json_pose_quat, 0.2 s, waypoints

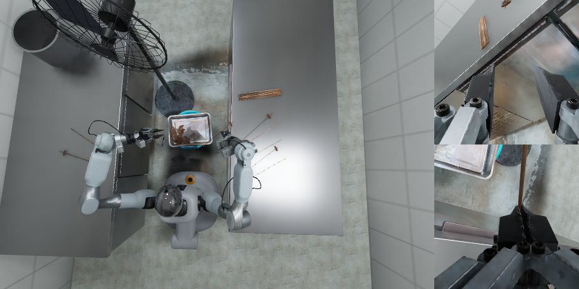R 449 -270 938, 47 38 -80, 75 31 59, 2. L 424 76 996, 26 -92 -30, -69 4 -72, 31. Camera 238 -254 2109, 11 1 -99, 3 -100 0
{"right": {"position": [0.449, -0.270, 0.938], "rotation": [0.103, 0.506, 0.801, 0.302], "gripper": 0.002}, "left": {"position": [0.424, 0.076, 0.996], "rotation": [0.128, 0.384, -0.709, 0.577], "gripper": 0.031}}

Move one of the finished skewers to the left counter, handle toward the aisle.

{"right": {"position": [0.453, -0.246, 0.936], "rotation": [0.079, 0.502, 0.796, 0.330], "gripper": 0.000}, "left": {"position": [0.424, 0.076, 0.997], "rotation": [0.128, 0.384, -0.709, 0.578], "gripper": 0.030}}
